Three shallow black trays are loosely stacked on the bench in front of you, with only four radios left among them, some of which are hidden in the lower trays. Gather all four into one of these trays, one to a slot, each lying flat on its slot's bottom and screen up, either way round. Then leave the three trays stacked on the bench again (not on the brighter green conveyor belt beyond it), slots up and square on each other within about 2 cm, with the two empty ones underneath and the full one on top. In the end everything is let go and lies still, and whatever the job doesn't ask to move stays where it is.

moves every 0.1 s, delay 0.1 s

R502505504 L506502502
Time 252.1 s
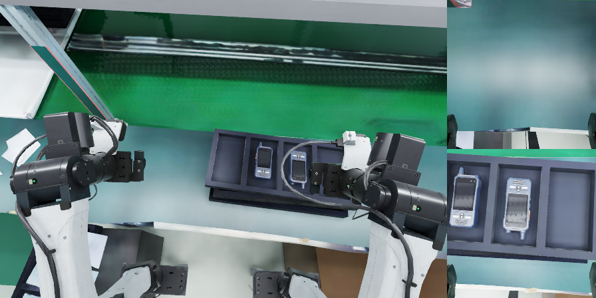C565 R570635297502587549600500497098 L441637303500589546600500499098

R504510507501501500500 L512505504
R508522517502502500482 L529512510499501500491
R512532524503503500483 L543517514499501500491
R518545531504504500473 L558522518499500499486
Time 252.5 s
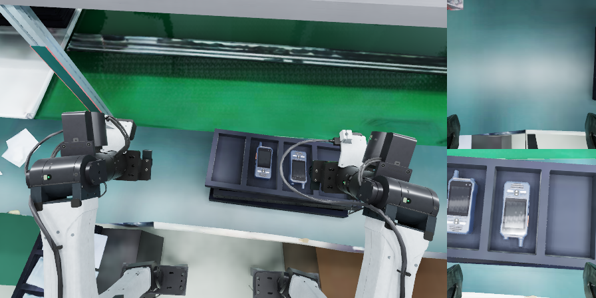C565 R571641301502587550600500496085 L448639305502589545600501495092

R521553536504505500480 L564526521498497499490
R521558536503505501473 L567530524497495500486
R519560535501505502481 L567532525497494500490
R514554525500504502487 L567532525498494500486
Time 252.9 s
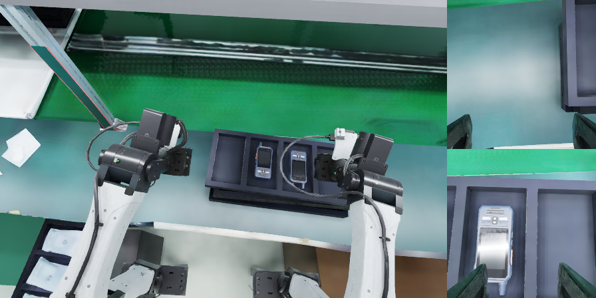C565 R579658314506583555600498492048 L473647312505590543599500487073

R509548516500503502495 L567531525499494500490
R505534507500502502500 L569528526499495500485
R502524502 L571521529501496500489
R501512501 L572517530503497499486
